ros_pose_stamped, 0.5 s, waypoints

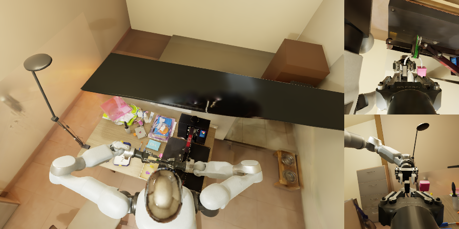R 291 51 280, 17 98 11, 98 -15 -16, 14. L 296 53 297, -20 -94 -27, 97 -16 -17, 30. Camera -101 -20 1455, 56 -2 -83, -2 -100 1
right_pose: {position: {x: 0.2912, y: 0.0506, z: 0.2795}, orientation: {x: -0.545, y: -0.388, z: -0.527, w: 0.525}}
right_gripper: {position: 0.0136}
left_pose: {position: {x: 0.2965, y: 0.0534, z: 0.2973}, orientation: {x: 0.575, y: 0.554, z: -0.501, w: 0.335}}
left_gripper: {position: 0.0301}

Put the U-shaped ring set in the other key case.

right_pose: {position: {x: 0.2911, y: 0.0503, z: 0.2793}, orientation: {x: -0.543, y: -0.390, z: -0.527, w: 0.525}}
right_gripper: {position: 0.0004}
left_pose: {position: {x: 0.2944, y: 0.0474, z: 0.2953}, orientation: {x: 0.575, y: 0.555, z: -0.499, w: 0.335}}
left_gripper: {position: 0.0029}
